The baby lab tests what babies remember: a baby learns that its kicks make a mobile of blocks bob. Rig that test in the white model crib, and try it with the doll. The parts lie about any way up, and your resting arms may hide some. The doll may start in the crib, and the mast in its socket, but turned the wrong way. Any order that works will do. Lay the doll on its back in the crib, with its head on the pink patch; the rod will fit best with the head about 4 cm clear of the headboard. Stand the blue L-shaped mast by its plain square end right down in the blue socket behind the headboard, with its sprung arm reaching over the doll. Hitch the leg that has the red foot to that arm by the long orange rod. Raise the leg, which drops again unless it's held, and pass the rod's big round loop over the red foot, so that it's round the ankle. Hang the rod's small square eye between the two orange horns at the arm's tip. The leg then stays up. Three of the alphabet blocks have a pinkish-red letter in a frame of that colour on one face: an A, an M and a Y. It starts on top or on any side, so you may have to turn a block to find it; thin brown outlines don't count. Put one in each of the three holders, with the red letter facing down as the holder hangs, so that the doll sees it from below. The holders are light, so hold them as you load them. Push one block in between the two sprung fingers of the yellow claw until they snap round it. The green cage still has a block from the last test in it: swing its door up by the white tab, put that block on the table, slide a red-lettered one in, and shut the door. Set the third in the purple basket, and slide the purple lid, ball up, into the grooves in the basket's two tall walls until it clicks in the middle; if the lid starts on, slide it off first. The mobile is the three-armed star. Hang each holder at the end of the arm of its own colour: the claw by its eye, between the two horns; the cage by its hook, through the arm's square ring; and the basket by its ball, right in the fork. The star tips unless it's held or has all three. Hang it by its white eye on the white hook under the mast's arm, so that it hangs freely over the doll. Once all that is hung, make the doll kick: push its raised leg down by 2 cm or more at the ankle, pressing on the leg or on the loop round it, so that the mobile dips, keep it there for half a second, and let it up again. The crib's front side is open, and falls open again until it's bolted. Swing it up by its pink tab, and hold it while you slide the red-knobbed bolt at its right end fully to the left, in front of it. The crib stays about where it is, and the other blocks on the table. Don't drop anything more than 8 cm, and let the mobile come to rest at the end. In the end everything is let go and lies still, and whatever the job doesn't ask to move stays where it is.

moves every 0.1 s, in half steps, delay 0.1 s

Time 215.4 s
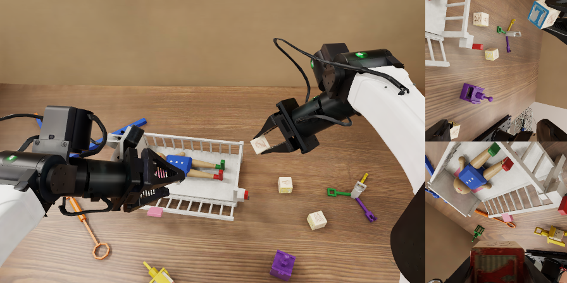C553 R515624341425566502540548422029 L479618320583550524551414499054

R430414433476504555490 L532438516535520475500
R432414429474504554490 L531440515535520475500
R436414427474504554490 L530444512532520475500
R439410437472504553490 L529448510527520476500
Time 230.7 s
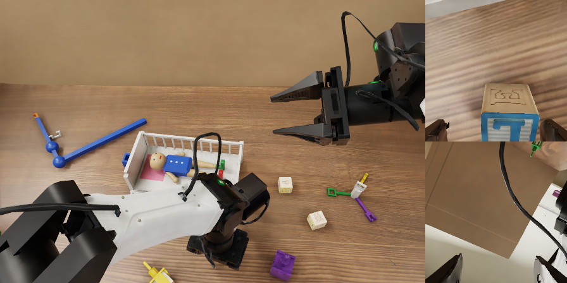C553 R518589329404526510502543410049 L496671302499600500593501463058

L505496503
L505496503
L509484504
L512474508503500495500
L512464508503500495500
L511452505502500496500
L514456509503500495500
L518464513505500489500
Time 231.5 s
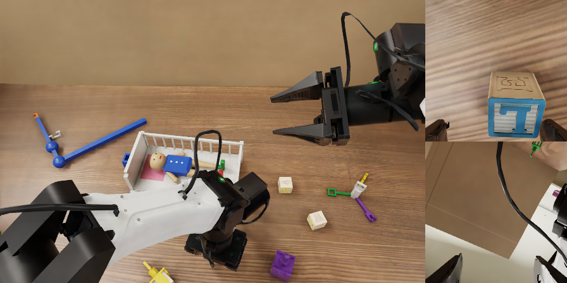C553 R518589329404526510502543410049 L495669301496600497593503463058

L518470513507500490500
L517470511507500490500
L517470511507500490500
L517470511505500489500
L515476510504500491500
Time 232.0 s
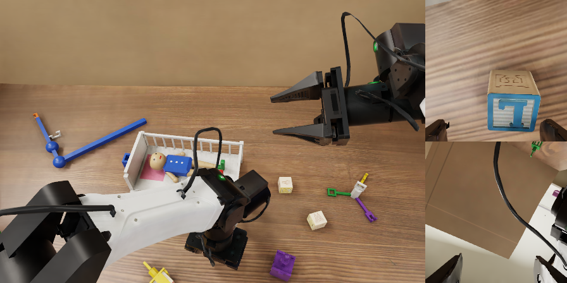C553 R518589329404526510502543410049 L496667302498600499593501463058

L511486505
L504496502
hold
hold
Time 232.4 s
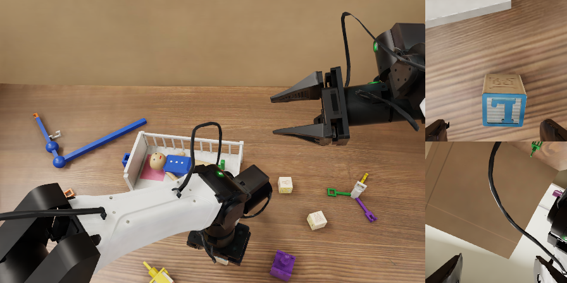C553 R518589329404526510502543410049 L497666303500600501593500463058

R503506499501498498493 L495494496502502496500
R504512497505496494493 L493488492504504495500
R503524488513490486495 L489482486509508491500
R503528479526484479500 L482486478510512489500
R505532471537480474500 L481490475511516486500
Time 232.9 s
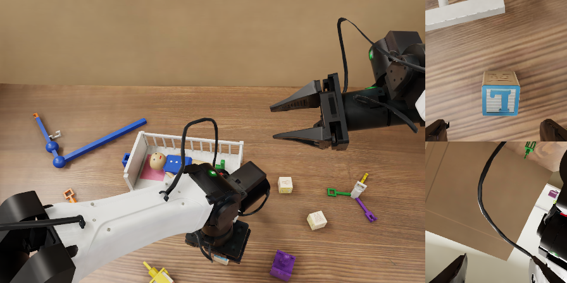C553 R518593327405530506507541409042 L497660303507600506593496462058

R510534469547476472500 L483490476514518485500
R510540465549474468500 L485490475515520483500
R509546458547472467500 L487490476515522483500
R510544452546470465500 L487492476517522484500
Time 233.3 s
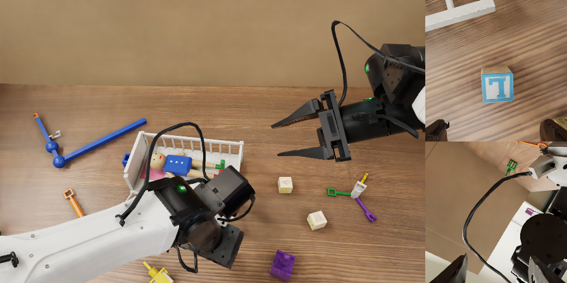C553 R520601323409542503522554419042 L496655302521596517589489455058

R510536447546470465500 L486492478517522484500
R510536447548470465500 L486494478517522484500
R511538450546470465500 L489494477516524486500
R514540453546470465500 L489496477516524486500
